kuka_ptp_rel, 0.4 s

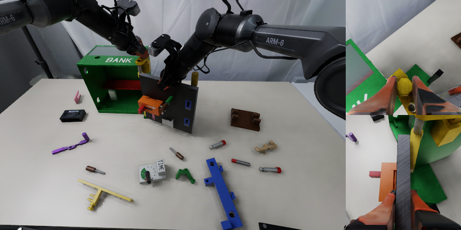R joints 28 115 -100 27 53 -46, 409 18 205, 27 54 -80, 90 -44 1, 16. L joints -7 114 -108 -30 53 44, 492 86 273, 50 -50 -70, -73 -68 -3, 18. Camera -14 -12 481, 72 0 -70, 0 -100 0

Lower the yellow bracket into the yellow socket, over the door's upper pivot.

R: PTP_REL {A1 -0.02, A2 0.00, A3 0.00, A4 0.00, A5 0.00, A6 0.28}
R: GRIP(0.0)
L: PTP_REL {A1 0.13, A2 0.11, A3 0.28, A4 -0.32, A5 -0.03, A6 0.56}
L: GRIP(0.0)
